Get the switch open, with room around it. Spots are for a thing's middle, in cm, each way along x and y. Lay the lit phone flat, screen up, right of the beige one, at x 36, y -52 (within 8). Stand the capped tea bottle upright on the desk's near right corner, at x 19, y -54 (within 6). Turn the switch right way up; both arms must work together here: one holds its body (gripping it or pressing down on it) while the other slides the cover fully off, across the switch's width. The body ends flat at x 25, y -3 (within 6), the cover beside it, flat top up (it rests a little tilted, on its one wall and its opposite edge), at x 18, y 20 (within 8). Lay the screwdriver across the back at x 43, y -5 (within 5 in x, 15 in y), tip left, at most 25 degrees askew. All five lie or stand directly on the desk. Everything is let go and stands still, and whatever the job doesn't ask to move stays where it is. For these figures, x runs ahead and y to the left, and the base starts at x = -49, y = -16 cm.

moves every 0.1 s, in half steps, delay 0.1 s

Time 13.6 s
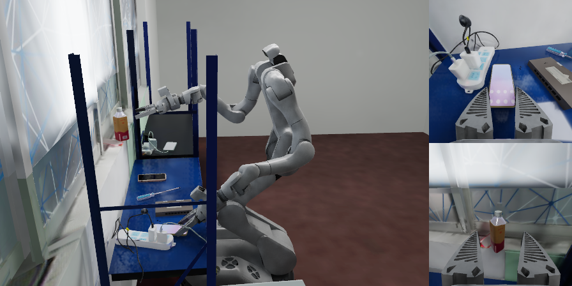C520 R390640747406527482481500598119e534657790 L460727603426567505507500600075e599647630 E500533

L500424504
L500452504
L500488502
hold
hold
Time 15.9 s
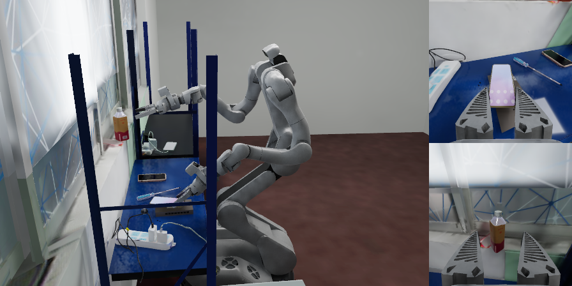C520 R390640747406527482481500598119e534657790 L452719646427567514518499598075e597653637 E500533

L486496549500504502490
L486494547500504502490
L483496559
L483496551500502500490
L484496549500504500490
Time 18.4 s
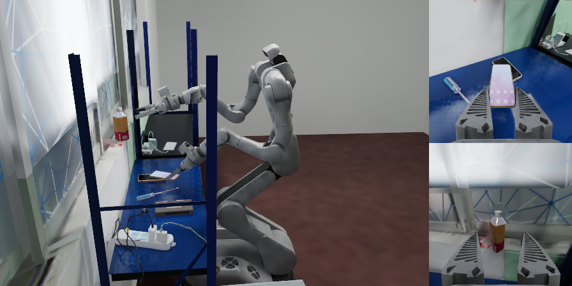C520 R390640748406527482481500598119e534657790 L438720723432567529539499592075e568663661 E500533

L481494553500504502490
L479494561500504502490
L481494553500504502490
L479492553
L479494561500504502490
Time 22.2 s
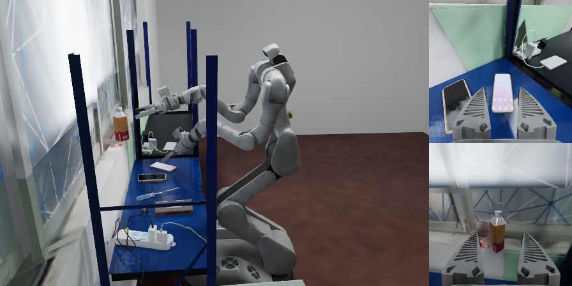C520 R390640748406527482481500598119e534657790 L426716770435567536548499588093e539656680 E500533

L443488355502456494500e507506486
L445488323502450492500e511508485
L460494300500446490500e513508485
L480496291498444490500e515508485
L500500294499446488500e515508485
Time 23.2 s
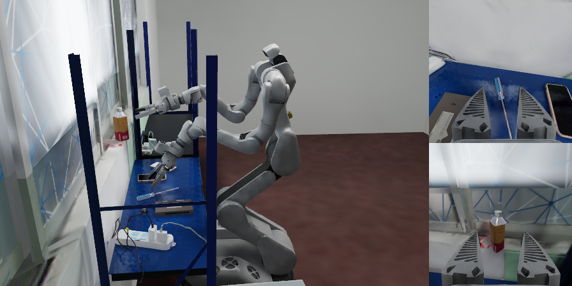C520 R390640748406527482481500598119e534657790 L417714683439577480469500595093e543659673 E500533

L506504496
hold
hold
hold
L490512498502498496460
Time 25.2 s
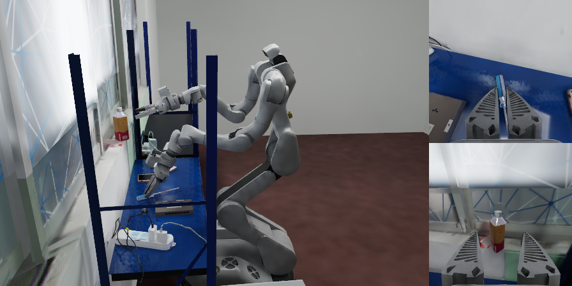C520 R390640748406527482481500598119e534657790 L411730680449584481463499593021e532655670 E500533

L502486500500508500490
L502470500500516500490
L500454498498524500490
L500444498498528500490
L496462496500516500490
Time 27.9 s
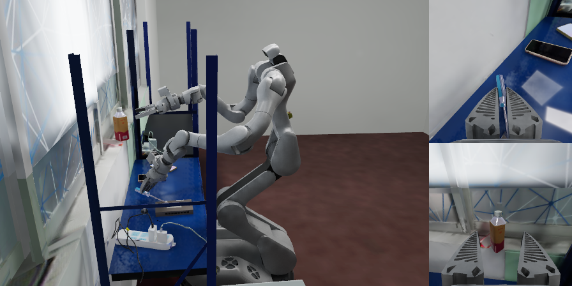C520 R390640748406527482481500598119e534657790 L408722676447580529570522568021e523622616 E500533

L483490481492534508490
L483492483492536506490
L485494483492536506490
L483492485492536508490
L485494485492536508490
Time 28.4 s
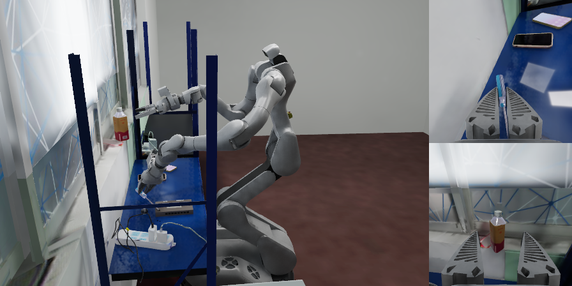C520 R390640748406527482481500598119e534657790 L407722673455580539587529540021e518616616 E500533

L487498489492536506490
L486502493492536506490
L488518497496522506490
L492534502498510504490
L498536502
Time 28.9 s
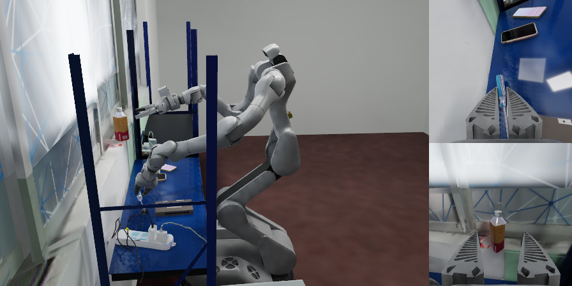C520 R390640748406527482481500598119e534657790 L405726670462581545593534517021e512614620 E500533

L498526504
L498514504500500500517
L500506502500500500517
L500502500500500500515
hold
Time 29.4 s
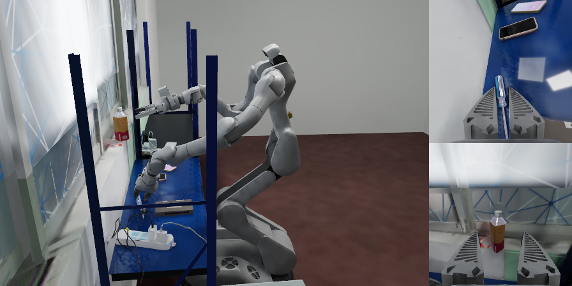C520 R390640748406527482481500598119e534657790 L405729671462581545593534517036e510615623 E500533

hold
hold
hold
L502480498
L504458496
L506436490
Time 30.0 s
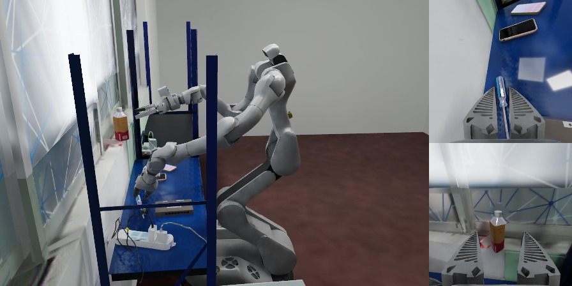C520 R390640748406527482481500598119e534657790 L405725671462581545593534517036e511614621 E500533

L507426488
L502452490
L500484492
L502498496
hold
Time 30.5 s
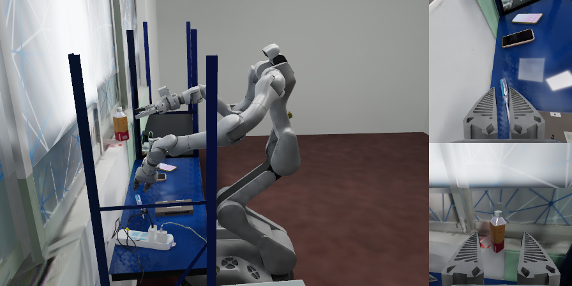C520 R390640748406527482481500598119e534658788 L406716670462581545593534517036e515610616 E500533

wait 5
R489512489500508500493
R477524481500518500493
R468528468498524500500
R462528464496530500500
R454528466496526502500
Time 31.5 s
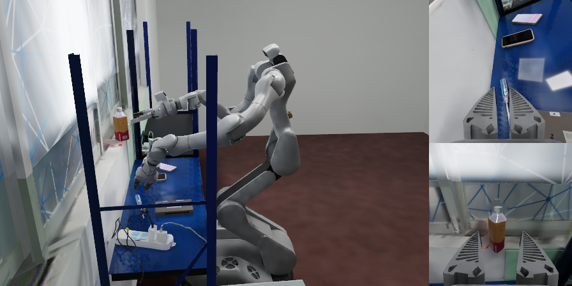C520 R385647744404528496495498600112e533658780 L406716669462581545593534517036e515610615 E500533

R448526467496522502500
R443522483498516502500
R438516489498508502500e468476454
R460504498e484484469
R466504500
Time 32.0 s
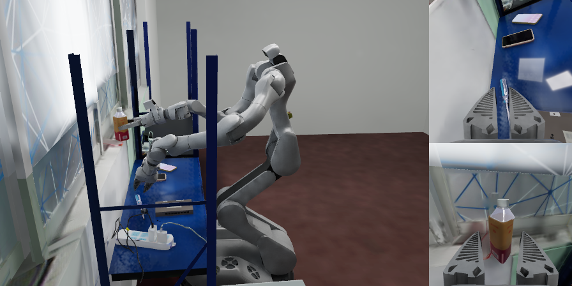C520 R373654739404528509510499600112e527653765 L406716669462581545593534517036e515610615 E500533

R460506504
R460504508
R474498507
R488494505500500500460
R496492504500500500460
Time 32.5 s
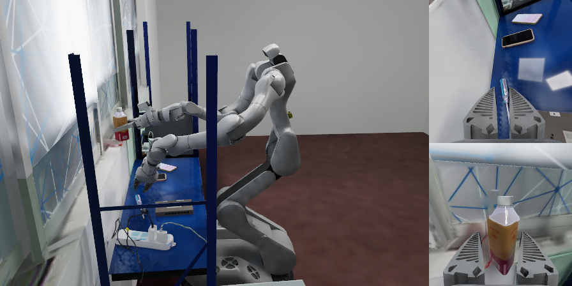C520 R366656740404528509510500600101e523650763 L406716669462581545593534517036e515610615 E500533

R498496504500500500460
R498498502500500500461
R498498502500500500462
R498498502500500500462
R504472502
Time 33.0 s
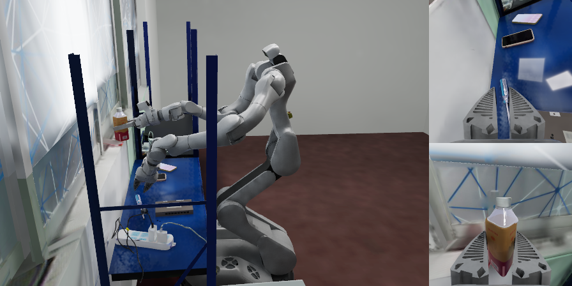C520 R365656740404528509509500600079e522650763 L406716669462581545593534517036e515610615 E500533

R512446503
R508456500
R502482498
hold
Re504500490
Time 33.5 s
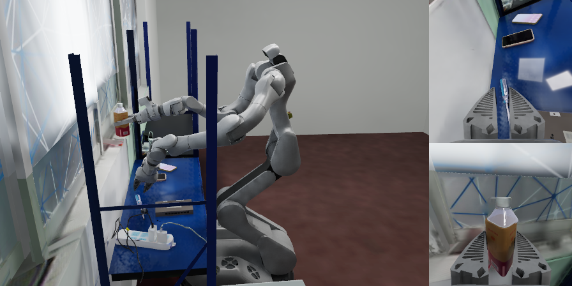C520 R367649740405528509509499600079e522650762 L406716669462581545593534517036e515610615 E500533

Re504500490
hold
hold
hold
R518502509 L508500496498494494500
R533502520 L518502493496486490500
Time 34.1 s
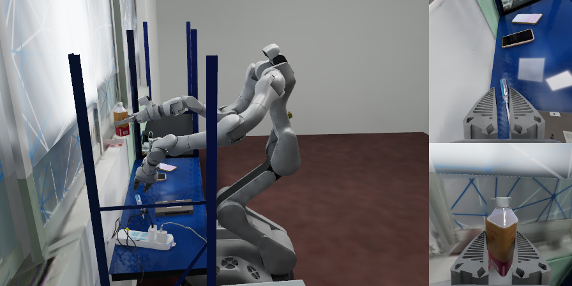C520 R368648740404528509509500600079e524651763 L406716669463582544593532518036e515610615 E500533

R546506532 L527502489495480486500
R554508537 L531506486495478484500
R558510537 L533504484495476482500
R560510537500498500490 L535506484495476482500
R560514537 L535504486497476482500
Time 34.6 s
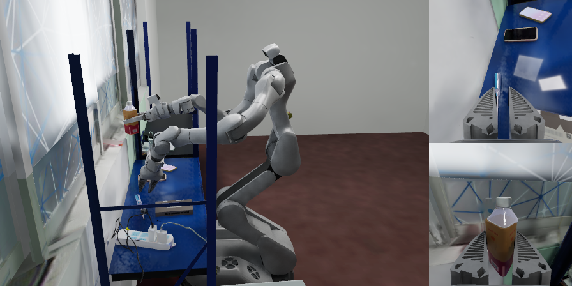C520 R381648749404527509509500600079e534657768 L414716666468589533591519536036e516608613 E500533

R558518535e557524521 L533502486497476484500
R558524533e559520519 L533502486495474484540
R558526535 L531502486495474484540
R554534537500498498490 L529502489497472488540
R552538535 L529502489498470492540
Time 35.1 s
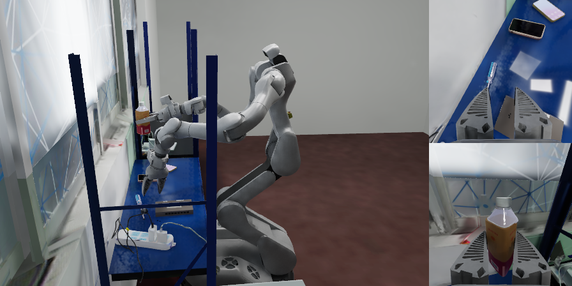C520 R394652756404527508508500600079e547662774 L421716662474593525583509554078e517608613 E500533

R551540531 L537510490500472492536
R549542526 L539512490500472494519
R547546528 L539514490500470496506
R545546530 L542518492502470498500
R542546532 L544520494502470498500
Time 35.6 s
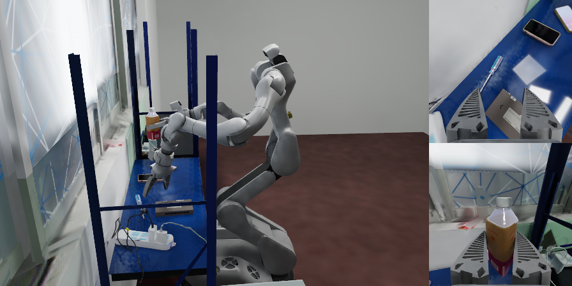C520 R407664764404528507507500600079e565663783 L427714658469594517563506577119e523614611 E500533

R543546530500498500490 L548526494502472496500e529514487
R545546530 L535514486500470500500
R547546530 L525508475500468502500
R545544530 L531512480500470500500
R545546530 L539518484500470500500
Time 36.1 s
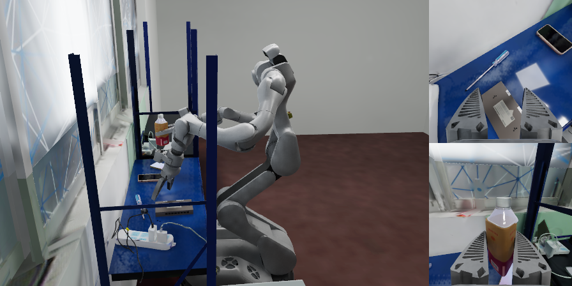C520 R418675770404528505506500600079e580661791 L436716656465593511539504592119e531620609 E500533

R545548530 L535514488502470500500
R545548530500498500490 L542522496502470498500e536522496
R544546532 L540518496502470498500e531502487
R546548532 L529508477500468502500
R547548530 L529508479500468502500
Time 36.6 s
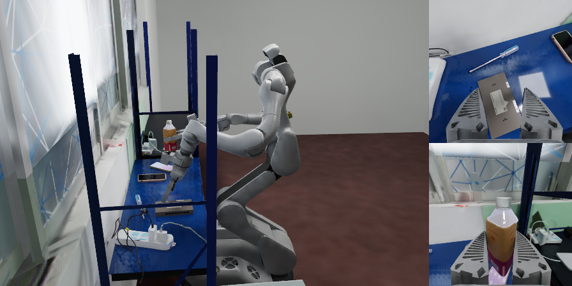C520 R429687777404528504505501600079e594656796 L443717653462592503513502599119e539623607 E500533

R545546530 L535512488502470500500e510440464
R545544530502498502490 L527504479502470502500
R545546530 L508488464498468506500
R543550528 L507492474498476504500e475420479
R539548526 L482472467498480508500
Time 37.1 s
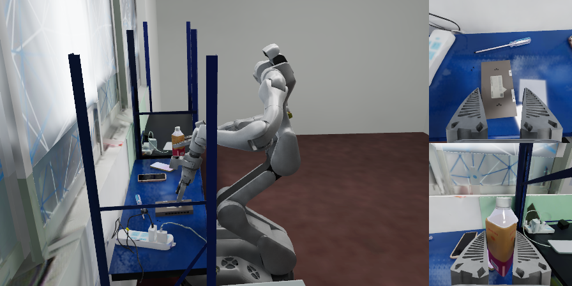C520 R440699783404528503504500600079e603651798 L452721652463593496489500599119e540612602 E500533

R523528517 L485480483500488506500
R515526513 L486486491500494504500
R511528513 L498498494
R511528511 L498500496
R510522504
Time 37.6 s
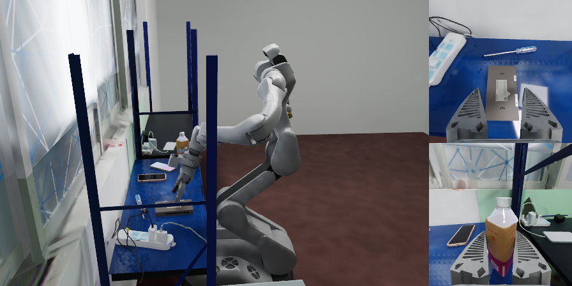C520 R445707787404528504504500600079e605650798 L451718650461592494484499599119e538605600 E500533

R506520500
R504518498
R500510498 Le492488500
R500506498 Le492486500
L488488499
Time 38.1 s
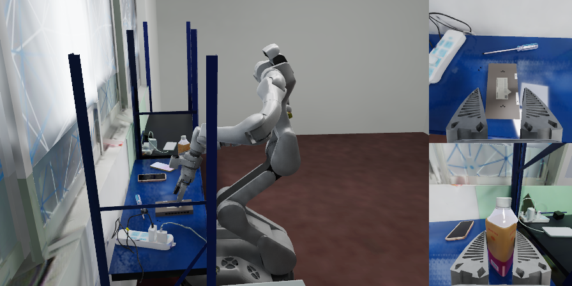C520 R447712788404528504504500600079e605650797 L451719650462592494483500599119e537605600 E500533

R498500496
R496502494 L506504500
R496504496 L504502500
R496504496
R496500496
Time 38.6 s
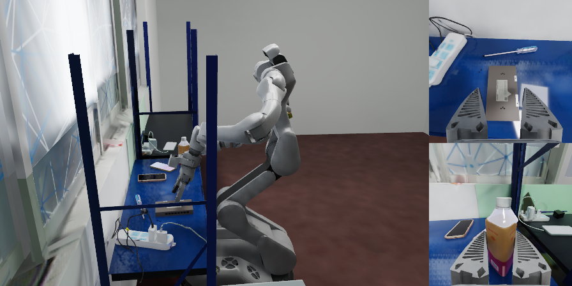C520 R447715788404528504504500600079e604651797 L451718650461592494483500599119e537604600 E500533

R496496496500498502540
R496496496500498500540
R498498496500500500535
R500502498500500500510
R500504500
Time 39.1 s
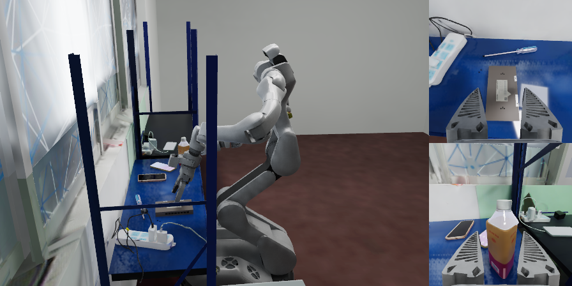C520 R446714788404528504504500600118e604651797 L451718650461592494483500599119e537604600 E500533

hold
hold
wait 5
R516476499 L496520500500502500500
R534450498 L494538500
R534466504 L496532498
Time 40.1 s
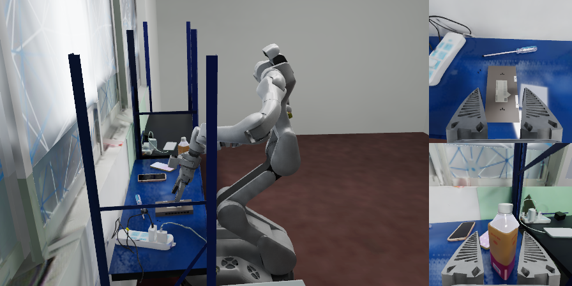C520 R448708787404526503503501600119e607649797 L450721650461592494484499599119e536605601 E500533

R536470504 L496528500500502500500
R540456504 L492530498
R546452502 L494534498
R548452502 L498528500
R550452502 L502522500
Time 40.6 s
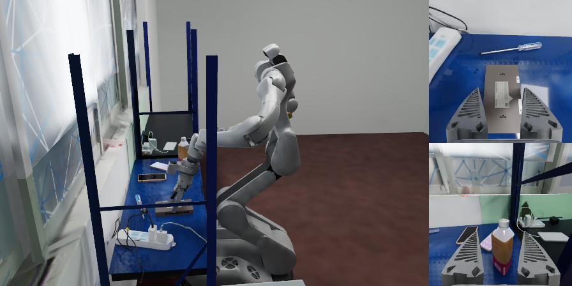C520 R456696787404526503503500600119e616641801 L448727650461592495485499599119e535608602 E500533

R546456500 L502518498
R532476502 L500512498e490498503
R516496503 L500506498498502500461e490494502
R506504504 L486492495498500502461
R502506504 L490494496500500500468
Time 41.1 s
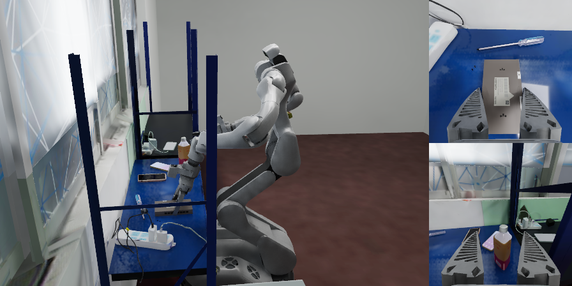C520 R463688786404527503503501600119e623633803 L449731650461592495486499599114e533609603 E500533

R502504504 L496498496500500500468
R502504504 L498498498498500500468
R502504504 L498482498
R502502504 L498468500
L498472500
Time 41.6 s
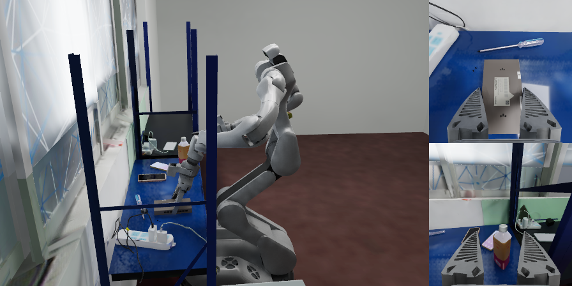C520 R463689787404527503503500600119e623633803 L449728650462592494485500599114e533608603 E500533

L498476496
L498476498
L498476496
L500482498
L498484498
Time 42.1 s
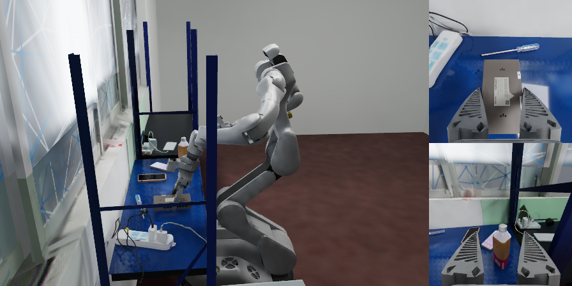C520 R463689787404528503503500600119e623633803 L448723650461592494485500599114e534605602 E500533

L498486498
L498488498
L500488498
L500488498e498482496
L498490496e496482496
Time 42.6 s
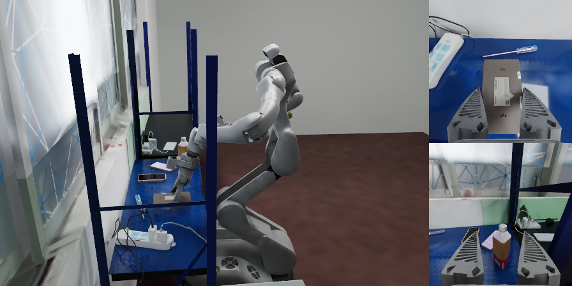C520 R463689787404528503503500600119e623633803 L450721650462592494486500599114e534603601 E500533

L490486498
L494492500
hold
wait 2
R505490484492496496500 L502490508512500503490
R508478468484492493500 L505480516524500503490
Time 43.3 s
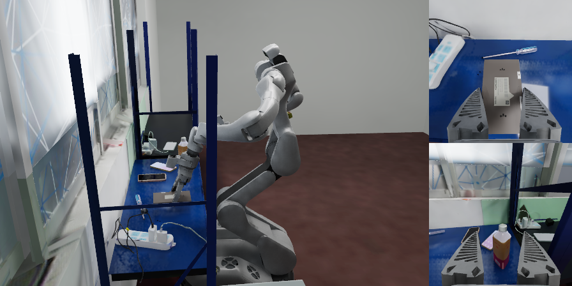C520 R463688786404528503503501600119e623632804 L448719650461592496486498599114e535601600 E500533

R512468453479488489500 L509472516530498503490
R515464445477486487500 L511468517534498506490
R513466437475484487500 L513466517536500506490
R511470434475484487500 L513468515536500506490
R505474432473484487500 L513466517536498506490
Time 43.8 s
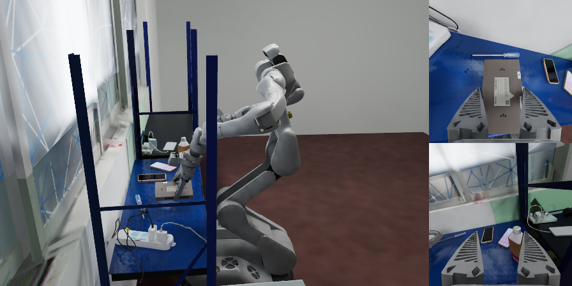C520 R466680773409537484493524597119e624628809 L446706658453584526488465593113e546591596 E500533

R501478430471484485500 L547498522538500496490
R495482430473484487500 L564506533544502494490e560518499
R489484429473482489500 L562502533548502494490e554516501
R483488431473482487500 L562498535552500495490e546518498
R481494433473484487500 L559500531548500494490
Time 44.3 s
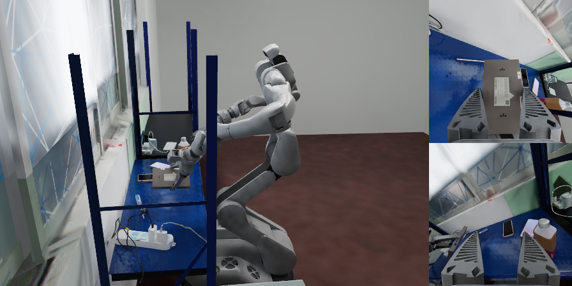C520 R466677755419543460485550585119e616634812 L448695665450568553492435576113e557593596 E500533

R477496435473486489500 L553506527540500494490
R477496437473486489500 L527482525538500502490e538564500
R479496431473484489500 L515470525538500504490e544582502
R479498431473484489500 L517470529542498502490
R477496433473484489500 L509462528542498506490
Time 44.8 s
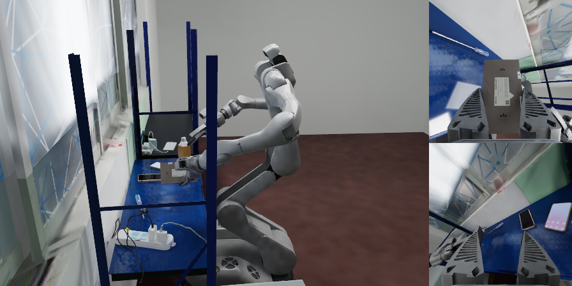C520 R462677737431539440482572567119e601645814 L456691672450545574493413549113e565604596 E500533

R477496433473484489500 L509462526540500506490
R477496433473484489500 L507460526540500506490e511564517
R477496435473484487500 L505456526540500506490e509566518
R477494435473484487500 L505456528540498506490
R477494435471484489500 L507456526540498506490
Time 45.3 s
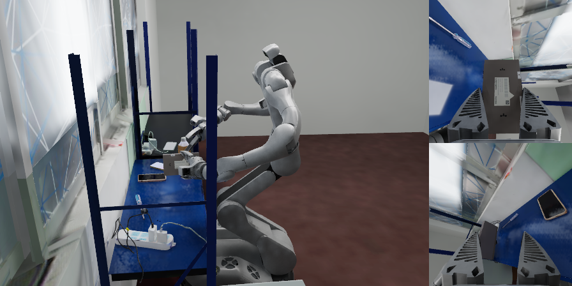C520 R459678720445530422485588544119e583654811 L458682679448515584498401516113e567617599 E500533

R477494435471486489500 L505466520532500506490
R475494435471486487500 L503474514524500503490
R477492433471486487500 L498482506512500503490
R477490439475486489500 L500494502
R482490459482492493500
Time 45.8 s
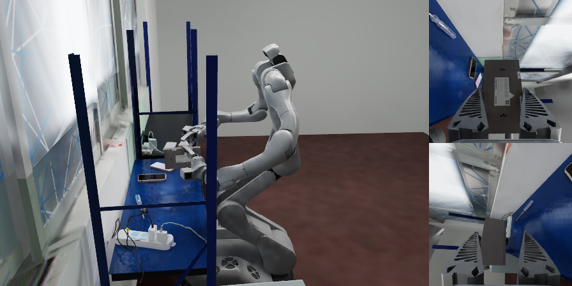C520 R455678703459514410493598519119e567659805 L459677682448500586500400500113e566624602 E500533

R484490467486494495500
R492494464484492493500
R490494467486492493500
R489494473488494495500
R493492478490496498500
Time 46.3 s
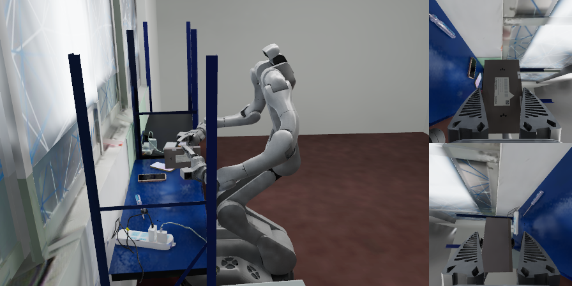C520 R453677697465506407497600507119e558661800 L459677682448499586500400500113e566624602 E500533

R495496480492496498500
R497498482494496498500
R497500484496496498500
R499500486496496498500
R499498486
